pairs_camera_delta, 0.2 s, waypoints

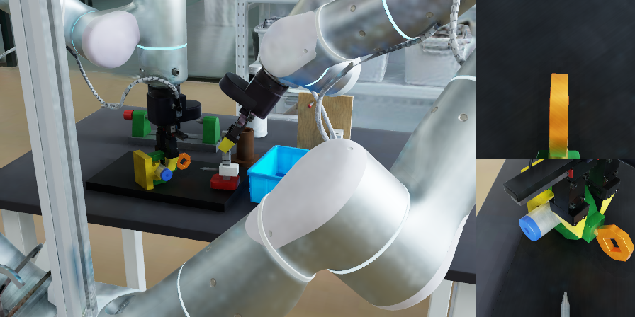R -24 -29 1206, -55 73 40, 17 -38 91, 12. L -155 11 1265, -1 92 39, 59 32 -75, 20. Camera 560, -1 -92 -39

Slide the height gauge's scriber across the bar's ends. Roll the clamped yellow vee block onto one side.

R: position x=+2 y=-3 z=+0 rotation rx=+0.4 ry=+0.1 rz=+0.3 grip=-12 | L: position x=+5 y=+2 z=-13 rotation rx=+0.0 ry=+22.7 rz=+9.0 grip=-20
